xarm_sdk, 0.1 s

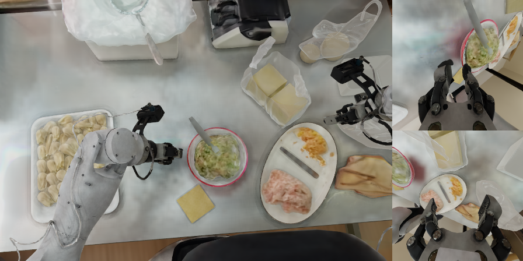R 466 -362 180, 25 26 -93, 40 -91 -14, 104. L 413 79 84, 9 -55 -83, -14 -83 54, 21. Camera 191 38 1005, 30 -2 -95, -8 -100 0
right.set_servo_cartesian([465.8, -361.6, 180.3, -171.2, -19.1, 20.7])
right.set_gripper_position(732)
left.set_servo_cartesian([412.8, 79.1, 84.4, 147.0, -8.9, -3.9])
left.set_gripper_position(150)

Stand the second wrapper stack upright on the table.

right.set_servo_cartesian([492.9, -327.6, 165.1, -174.1, -17.9, 26.2])
right.set_gripper_position(738)
left.set_servo_cartesian([408.5, 145.0, 111.9, 154.0, -14.0, -2.4])
left.set_gripper_position(153)
